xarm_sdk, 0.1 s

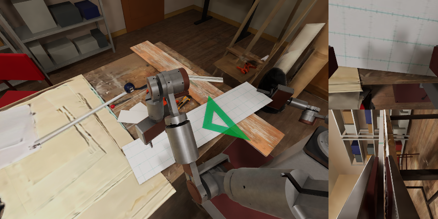R 364 -312 18, 93 36 -1, -1 -1 -100, 5. L 466 416 133, -2 -3 -100, -1 -100 3, 84. Camera 222 595 725, 46 -39 -79, -64 -76 0
right.set_servo_cartesian([363.5, -312.3, 17.6, -90.7, -0.3, -69.0])
right.set_gripper_position(46)
left.set_servo_cartesian([466.3, 415.9, 132.8, 178.4, 0.9, -0.3])
left.set_gripper_position(850)

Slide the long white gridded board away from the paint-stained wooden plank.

right.set_servo_cartesian([371.9, -300.7, 17.4, -90.7, -0.3, -68.1])
right.set_gripper_position(0)
left.set_servo_cartesian([466.3, 415.9, 132.8, 178.3, 1.0, -0.4])
